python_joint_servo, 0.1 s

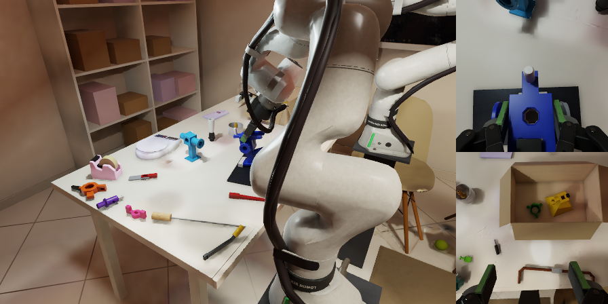R joints -4 -64 -6 -160 -3 126 -4, 348 -537 406, 50 -2 -87, -2 -100 1, 86. L joints -77 22 24 -118 33 144 -93, 424 15 136, 46 14 -88, 24 -97 -3, 52. Camera -104 936 642, 49 -73 -48, -83 -55 -1
right.servo_j([-0.061, -1.113, -0.111, -2.795, -0.057, 2.203, -0.069])
right.gripper.move(0.086)
left.servo_j([-1.345, 0.384, 0.413, -2.065, 0.572, 2.506, -1.617])
left.gripper.move(0.052)

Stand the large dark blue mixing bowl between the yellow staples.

left.servo_j([-1.383, 0.387, 0.420, -2.102, 0.604, 2.537, -1.701])
left.gripper.move(0.012)
